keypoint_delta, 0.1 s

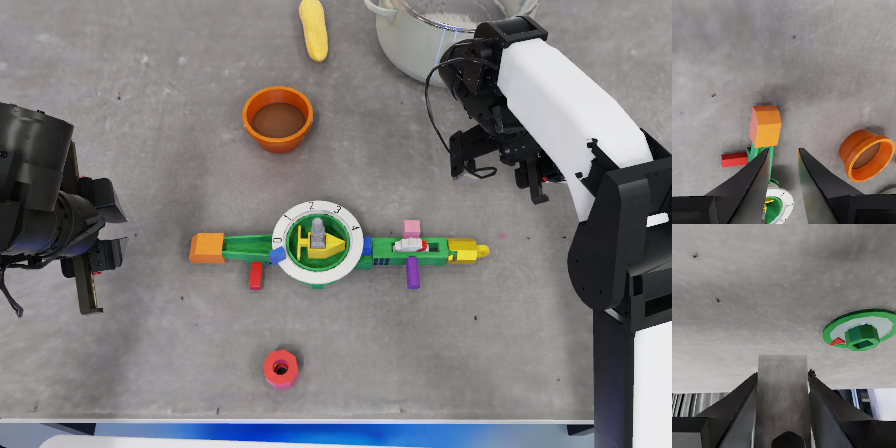R 301 613 408, 67 74 0, 4 -4 100, 28. L -225 543 275, 15 90 40, -18 -38 91, 18. Camera 706, 1 89 46, 100 -2 0

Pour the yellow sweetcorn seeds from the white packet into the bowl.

R484451486477520544475519489 L500500500499498504501502496
